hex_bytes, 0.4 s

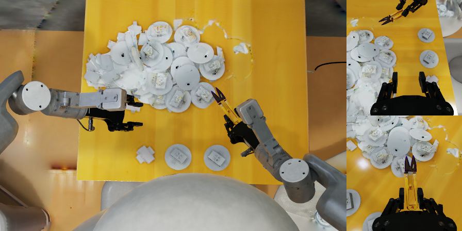R 147 1166 197, -42 65 64, 84 0 55, 23. L -87 1110 195, 79 61 -1, -2 0 -100, 38. Camera 1261, 0 99 17, 100 0 0

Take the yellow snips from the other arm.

9075948D9C3F804475BAD83E81F91D7E67FE80772B
